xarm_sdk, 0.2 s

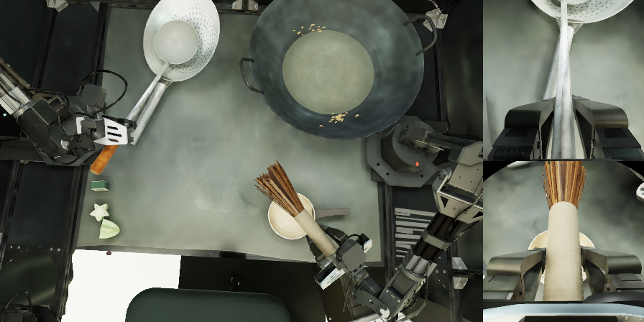R -247 -207 119, 67 60 -44, 67 -74 0, 33. L 7 278 92, 54 -38 -75, -21 -92 32, 12. Camera -284 -27 1012, 22 1 -98, 6 -100 1
right.set_servo_cartesian([-247.2, -207.5, 118.9, 179.5, -64.0, 42.7])
right.set_gripper_position(520)
left.set_servo_cartesian([6.9, 278.4, 91.9, 156.8, -35.4, 1.4])
left.set_gripper_position(193)

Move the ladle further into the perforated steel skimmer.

right.set_servo_cartesian([-247.0, -207.5, 119.0, 179.5, -64.0, 42.6])
right.set_gripper_position(0)
left.set_servo_cartesian([7.6, 282.4, 77.9, 157.2, -31.8, -0.8])
left.set_gripper_position(0)
